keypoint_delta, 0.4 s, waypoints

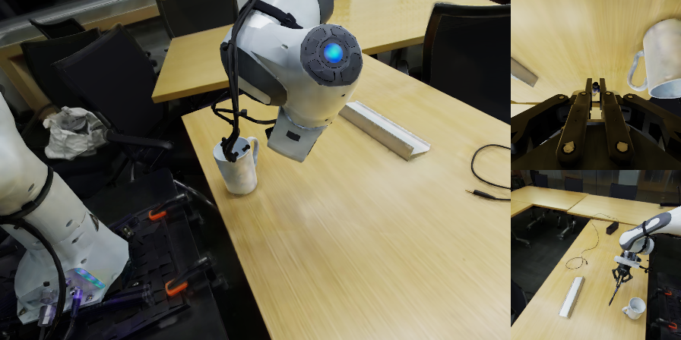R 10 406 544, -14 76 63, -97 2 -24, 10. Camera 556, -12 66 74, 98 18 0

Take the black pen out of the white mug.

R537592482482474523501473528
